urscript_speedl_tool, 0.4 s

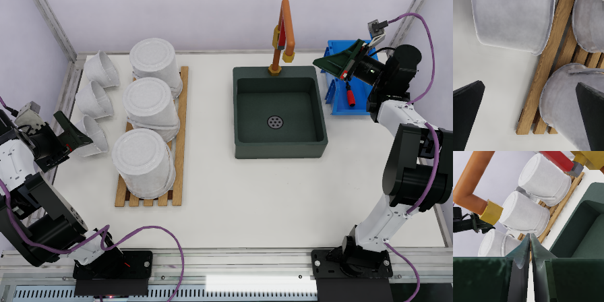R 229 661 623, -79 -4 61, 36 78 52, 0. L -420 810 458, 19 73 66, 82 -49 30, 87. Camera 943, -1 88 48, 100 1 0

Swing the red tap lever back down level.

speedl(in_tool([0.045, 0.029, 0.050, 0.00, 0.11, 0.14]), a=5) # right
rq_move(255) # right
speedl(in_tool([0.005, -0.013, 0.019, 0.00, 0.04, 0.10]), a=5) # left
rq_move(0) # left
